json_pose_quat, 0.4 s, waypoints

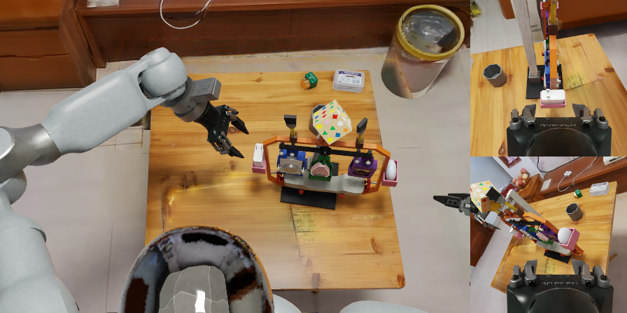R 329 -470 319, 47 64 -61, 31 -77 -56, 59. L 494 -52 237, -8 -58 -81, -99 17 -2, 64. Camera -64 -32 1318, 44 0 -90, 0 -100 0
{"right": {"position": [0.329, -0.470, 0.319], "rotation": [0.334, -0.895, -0.066, -0.287], "gripper": 0.059}, "left": {"position": [0.494, -0.052, 0.237], "rotation": [0.228, 0.611, -0.730, 0.206], "gripper": 0.064}}

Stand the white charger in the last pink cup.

{"right": {"rotation": [0.334, -0.895, -0.065, -0.287], "gripper": 0.060}, "left": {"position": [0.471, -0.005, 0.271], "rotation": [0.229, 0.610, -0.730, 0.207]}}
